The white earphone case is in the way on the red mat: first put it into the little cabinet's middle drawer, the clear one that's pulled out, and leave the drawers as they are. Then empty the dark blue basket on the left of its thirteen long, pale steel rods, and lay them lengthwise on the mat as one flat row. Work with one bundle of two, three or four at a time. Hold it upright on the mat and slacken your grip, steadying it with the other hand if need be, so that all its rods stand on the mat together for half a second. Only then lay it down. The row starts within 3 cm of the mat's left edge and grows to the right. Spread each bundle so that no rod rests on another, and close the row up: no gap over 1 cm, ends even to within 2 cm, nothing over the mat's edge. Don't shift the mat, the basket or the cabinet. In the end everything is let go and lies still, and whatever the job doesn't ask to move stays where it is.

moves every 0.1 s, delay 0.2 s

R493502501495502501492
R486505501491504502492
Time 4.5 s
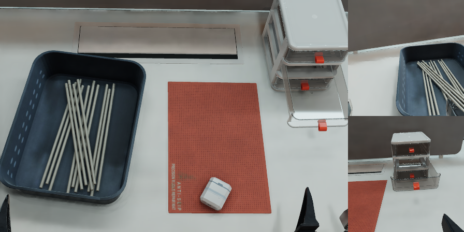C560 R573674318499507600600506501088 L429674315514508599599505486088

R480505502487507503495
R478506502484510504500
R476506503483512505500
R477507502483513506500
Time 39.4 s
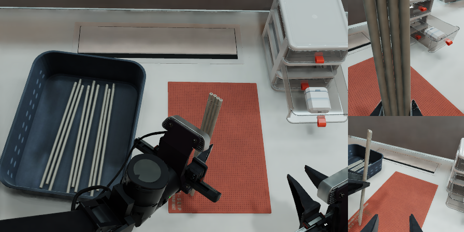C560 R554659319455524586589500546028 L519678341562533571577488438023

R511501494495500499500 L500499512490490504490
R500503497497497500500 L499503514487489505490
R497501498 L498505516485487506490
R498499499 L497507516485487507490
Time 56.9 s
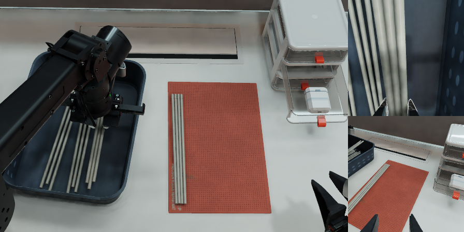C560 R562658317459533585590502543028 L472696360501600510599500489018

L503454502513503498490
L504465503510502498490
L508469501510503497490
L512466500512504496490
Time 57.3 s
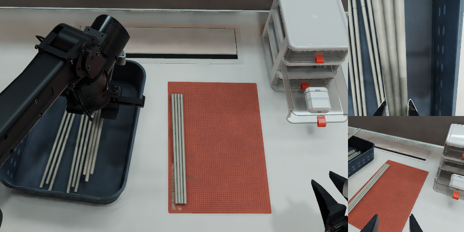C560 R562658317459533585590502543028 L472685360503598520599500487018

L512459501514505495490
L523462500516507492490
L531471498517509490490
L524480500512507493490
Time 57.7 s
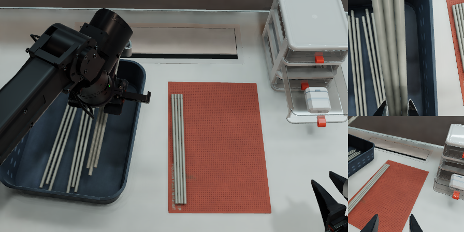C560 R562658317459533585590502543028 L476675358508595531598498481018

L527478500514508491490
L530477498516509489490
L537473496518510487490
L542470495519512486490
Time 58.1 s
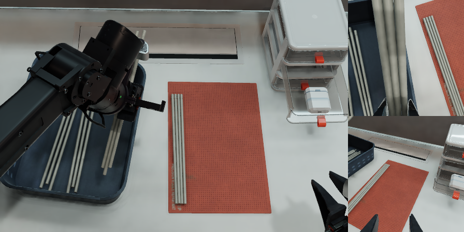C560 R562658317459533585590502543028 L484671356518589541596494471018

L538471494519511486490
L536472493520511486490
L536471493520511485490
L536470493520512485490
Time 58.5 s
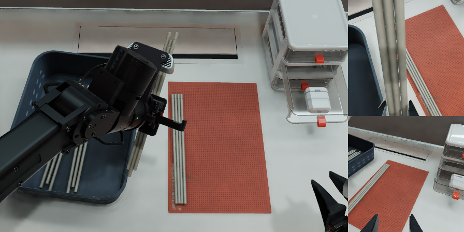C560 R562658317459533585590502543028 L497667352535578553590489457018

L535470492520512485490
L534470490520512484490
L533470489520512484490
L532469488520512484490
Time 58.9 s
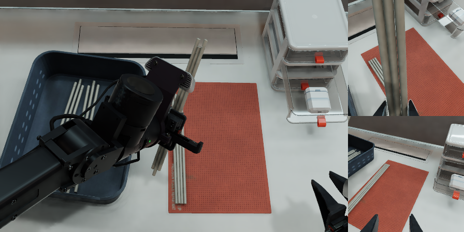C560 R562658317459533585590502543028 L508664347551562560581488443018

R488504500504499501500 L530470488520512484490
R476507501508497502500 L529470487521512484490
R469509503511496504500 L528471486521512484490
R468508505513497505500 L527471486520512483490
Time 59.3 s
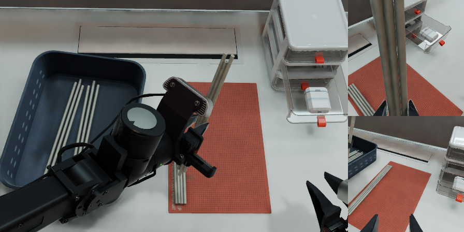C560 R558659317456530585589500546028 L518662342566543561571490430018

R481503505510499504500 L519474491515509487490
R481501505511499504500 L513488491514507487490
R473503505513498504500 L510499488516507485490
R479504503509498503500 L508498491513506487490
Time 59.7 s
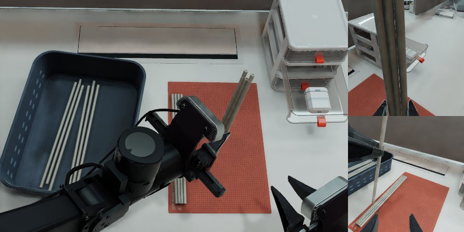C560 R547663317449517584586498552028 L525660337578524558561495421018

R488497507508501503500 L503499492511504487490
R488496509507501503500 L498498495511502486490
R485500508505500502500 L497506495510502488490
R489498507505500502500 L498504495508502490490
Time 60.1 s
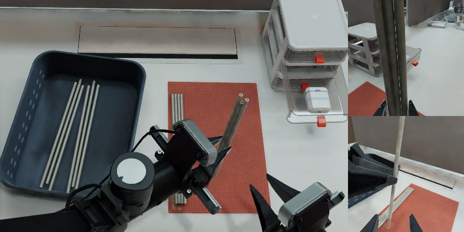C560 R539666319446508584584495555028 L526668334582511556556498417018

R495497505504501502500 L499490497507501490490
R497497506503501501500 L500488499506501492490
R497498508 L501491499505501493490
R496498508 L500496499505501494490
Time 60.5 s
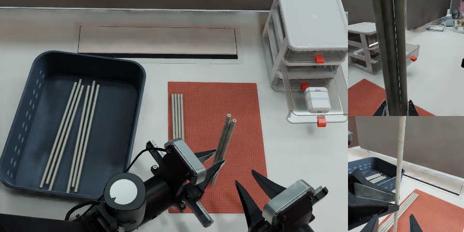C560 R534666321445504583583494556028 L525675333583504556556498417018

R497495507 L500495499504501495490
R498495506 L501491499504501495490
R498496506 L501490499504501494490
R498497506 L501492499504501495490
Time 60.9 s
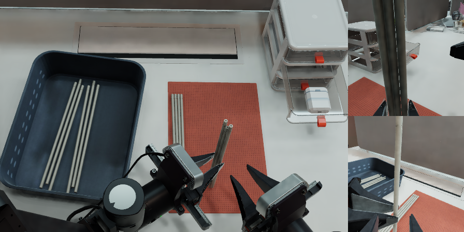C560 R532667323445504583583494556028 L525679333583503556556498417018

R498496506 L501493499504501495490
R499496504 L501490499504501495490
R500496502 L501490499504501496490
R501497501 L501490499503501496490
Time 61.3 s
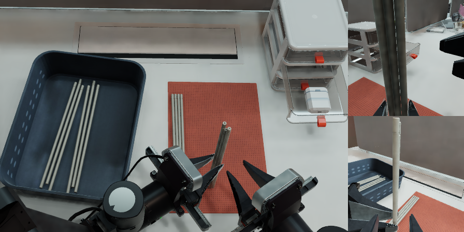C560 R531667325445504583583494555028 L525680333583501556556499417018

R501498501 L501490499503501496490
R501498501 L501490499502501497490
R501498501 L501490499502501497490
R501498501 L501491499502501497490
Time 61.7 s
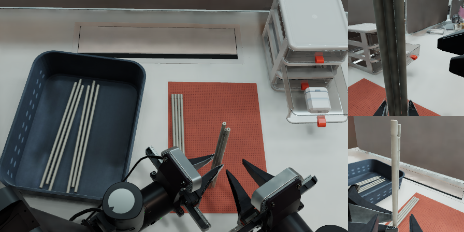C560 R531666325445504583583494555028 L525680333583500556556499417018

L501491499502501497490
L500492500
L500496501
L500497501
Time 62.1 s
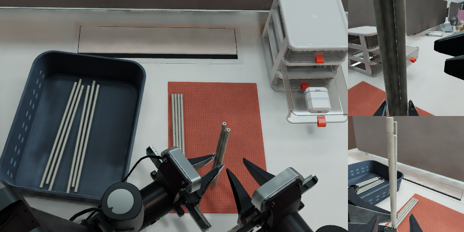C560 R531666326445503584583494555028 L525679333583498555555499416018

L500497501
hold
hold
hold
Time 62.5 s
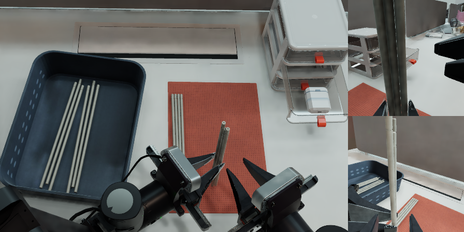C560 R531666326445503584583494555028 L525678333583497555555499417018

R494500509 L500504500
R488500516500500501500 L500507500
R489500514 L500509500
R491497511 L500507500
R493498511 L500504499
R493499510 L500503499
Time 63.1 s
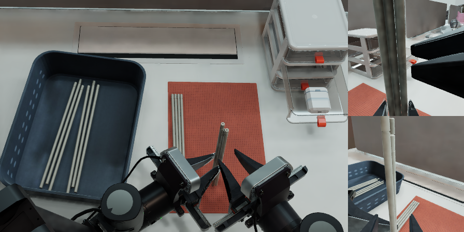C560 R528667330445503584583494555028 L525679333583496555555499417018

R494499508 L500504499
R495499506 L500504500
R496500506 L500504500
R495500506 L500504499
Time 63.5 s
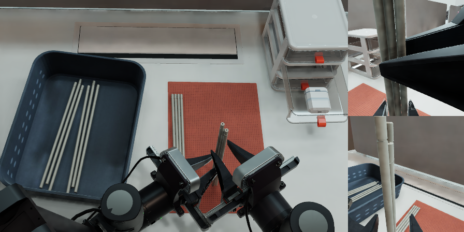C560 R525666334445503584584494555028 L525679333583496555555499417018

R497500504 L500503499
R499500501500500501481 L500502500
R500500500500500501481
R500501499499500501489
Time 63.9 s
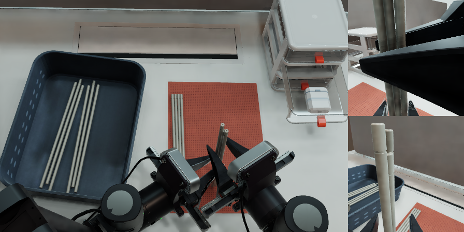C560 R524666336445502584584494555024 L525680333583496555555499417018

hold
R501502499
hold
hold
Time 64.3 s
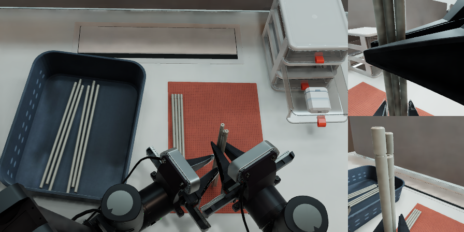C560 R523666336445502584584494555009 L525680333583496555555499417018

L500501500500500501514
L500500500500500500508
L500500500500500500506
hold
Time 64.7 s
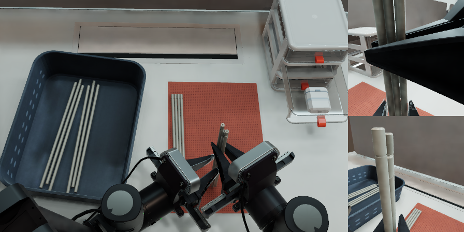C560 R524666336445502584584495555009 L525680333583496555555499416022

L500503500
L500503500
L500503500499500501494
L500502500499500501494
hold
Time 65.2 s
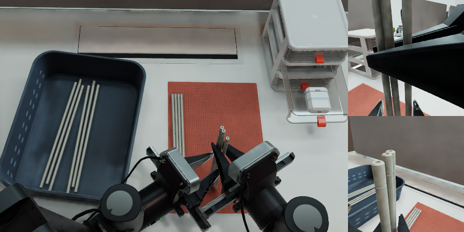C560 R524666336445503584584495555009 L525679333583495555555499416025

hold
hold
hold
L501499501
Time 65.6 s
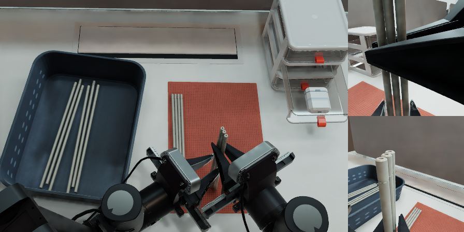C560 R524666336445503584584495555009 L525680333583497555555499416021

L503499502
L502500502
L501501501
L500502500
L500502500
L500502500
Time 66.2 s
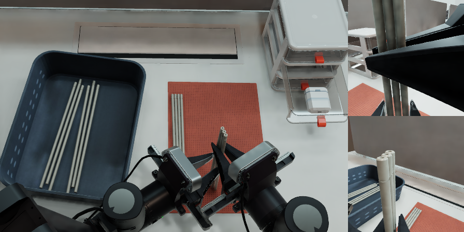C560 R524666336445503584584495555009 L526679333583496555555499416021

L500502500
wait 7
L500500500500500500479
L500500500500500500479
L500500500500500500483
L500500500500500500483
L500500500500500500483
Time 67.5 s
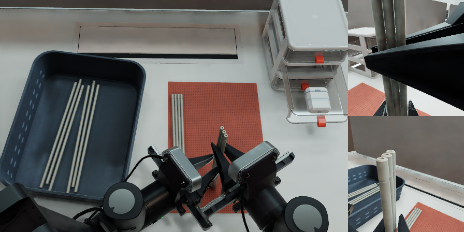C560 R524666336445503584584495555009 L526679333583496555555499416018

R500500500500500500520
R500500500500500500520
R500500501500500500512
hold
hold
